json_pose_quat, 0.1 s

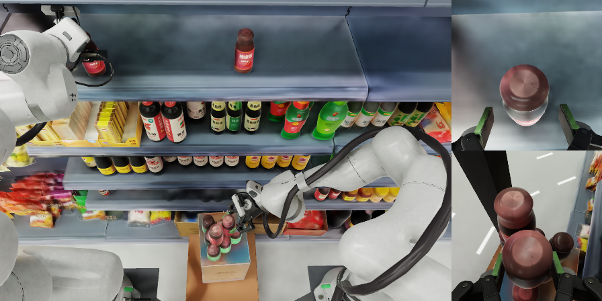R 280 -13 -194, -30 71 -63, 92 38 -1, 56. L 577 398 401, 74 0 -67, 0 -100 0, 80. Camera -119 24 1025, 52 -2 -85, -1 -100 2
{"right": {"position": [0.280, -0.013, -0.194], "rotation": [0.358, -0.503, -0.751, -0.235], "gripper": 0.056}, "left": {"position": [0.577, 0.398, 0.401], "rotation": [0.000, -0.914, -0.002, -0.406], "gripper": 0.080}}

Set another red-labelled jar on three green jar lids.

{"right": {"position": [0.281, -0.011, -0.196], "rotation": [0.360, -0.504, -0.748, -0.239], "gripper": 0.040}, "left": {"position": [0.594, 0.398, 0.402], "rotation": [-0.001, -0.909, -0.003, -0.417]}}
